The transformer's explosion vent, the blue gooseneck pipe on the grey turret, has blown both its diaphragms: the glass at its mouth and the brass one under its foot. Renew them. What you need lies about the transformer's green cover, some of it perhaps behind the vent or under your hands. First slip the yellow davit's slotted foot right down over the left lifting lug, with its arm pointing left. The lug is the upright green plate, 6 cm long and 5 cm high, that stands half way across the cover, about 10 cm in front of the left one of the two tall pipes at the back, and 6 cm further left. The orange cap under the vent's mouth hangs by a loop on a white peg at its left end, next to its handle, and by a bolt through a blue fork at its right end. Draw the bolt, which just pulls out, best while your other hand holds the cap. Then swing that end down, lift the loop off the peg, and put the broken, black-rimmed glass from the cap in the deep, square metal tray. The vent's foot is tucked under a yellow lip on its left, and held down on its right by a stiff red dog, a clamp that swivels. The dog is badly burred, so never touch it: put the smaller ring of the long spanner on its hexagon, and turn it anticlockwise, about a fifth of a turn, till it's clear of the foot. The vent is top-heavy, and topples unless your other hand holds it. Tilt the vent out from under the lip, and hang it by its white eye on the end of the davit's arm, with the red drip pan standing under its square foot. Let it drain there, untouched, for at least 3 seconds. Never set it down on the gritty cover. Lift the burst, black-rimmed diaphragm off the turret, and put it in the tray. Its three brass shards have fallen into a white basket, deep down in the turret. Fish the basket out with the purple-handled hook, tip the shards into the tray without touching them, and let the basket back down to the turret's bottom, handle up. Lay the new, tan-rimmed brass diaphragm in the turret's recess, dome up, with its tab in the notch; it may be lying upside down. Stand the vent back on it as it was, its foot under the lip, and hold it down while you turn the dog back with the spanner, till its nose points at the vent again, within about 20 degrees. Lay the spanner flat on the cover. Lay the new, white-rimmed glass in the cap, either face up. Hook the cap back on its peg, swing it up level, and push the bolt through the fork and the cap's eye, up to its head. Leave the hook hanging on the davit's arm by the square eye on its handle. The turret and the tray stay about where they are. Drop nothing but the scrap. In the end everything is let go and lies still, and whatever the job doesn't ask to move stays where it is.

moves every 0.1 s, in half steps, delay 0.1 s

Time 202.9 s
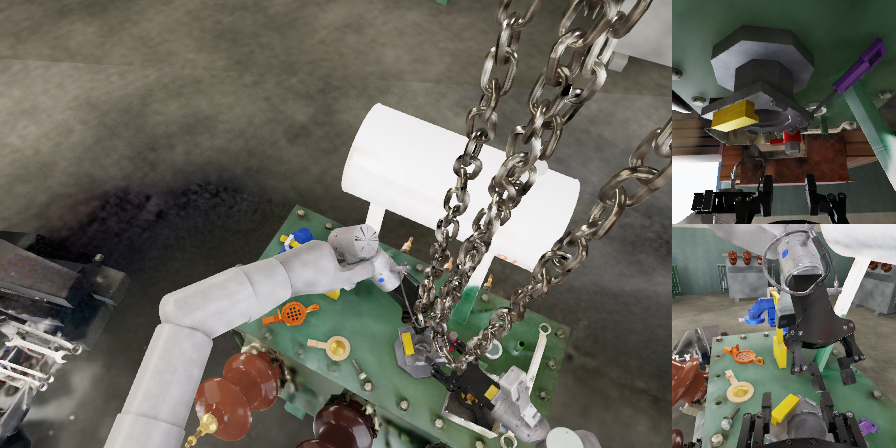C559 R550736319430509571571496571046e601697201 L554740334564569468545499589032e451671310

R447490446506516504500 L502500521505486507500
R446490447506516504500 L503500523505484507500
R446488447506516504500 L504498524505482507500
R446488447506514504500 L503498523504484505500
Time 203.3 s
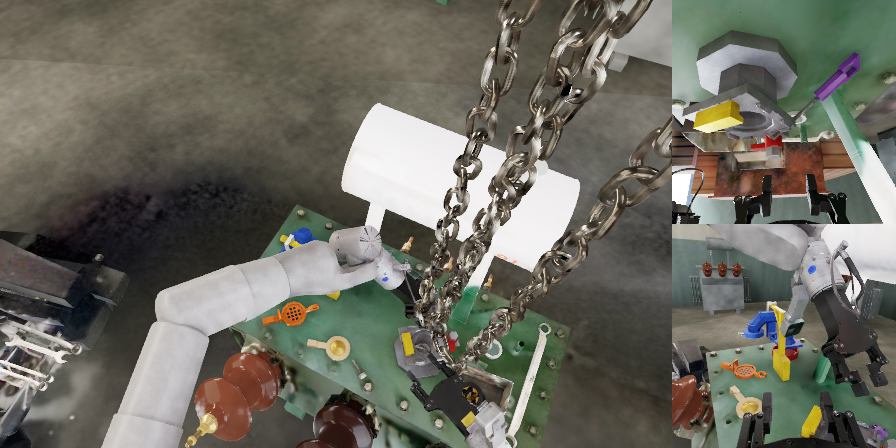C559 R540732310440502580580493560046e603696190 L554740339564574478534498594033e450668310

R446488449506516504500 L501498513484470509500
R444488448509518505500 L500500504465454510500
R444488449507514506500 L500500500463456509500
R465498469502506504500 L499502498453448513500
